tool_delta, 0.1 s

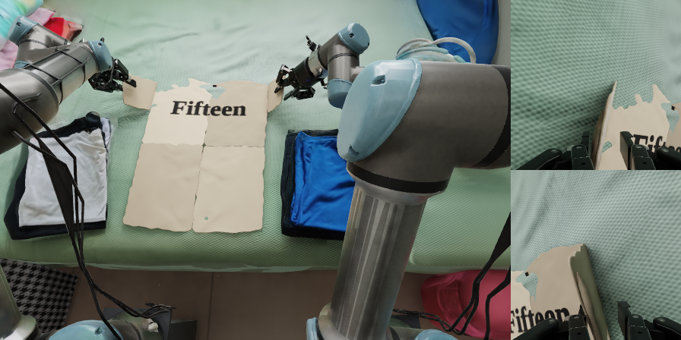R 81 733 652, -50 84 20, 78 54 -31, 36. L -442 741 692, 55 82 14, 80 -57 20, 36. Camera 814, -1 89 45, 100 1 0

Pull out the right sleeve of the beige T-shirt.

R505507495503500500499 L500500500500500500499
